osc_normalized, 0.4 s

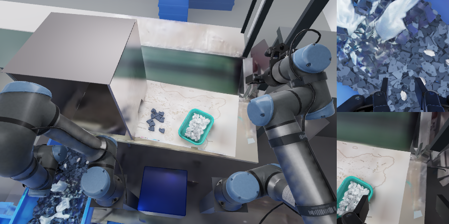R 375 -371 433, 48 -2 -88, -1 -100 1, 88. L 118 636 -53, 0 0 -100, 77 64 0, 37. Camera -147 -7 1035, 52 2 -85, 3 -100 0

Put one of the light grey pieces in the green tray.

[0.000, 0.000, 0.000, 0.000, 0.000, 0.000, -1.00, 0.301, -0.242, 0.031, 0.000, 0.001, 0.243, 0.16]
